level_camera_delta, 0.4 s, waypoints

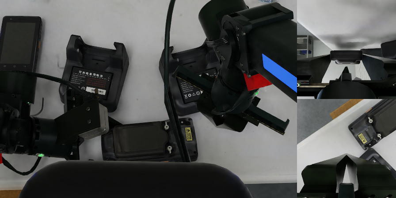R 103 766 403, -9 99 5, -86 -10 50, 0. L -54 820 390, 87 48 12, -11 -4 99, 68. Camera 849, 0 87 50, 100 0 0

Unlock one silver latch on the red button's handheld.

R488509497494497490500 L502508493496501497459
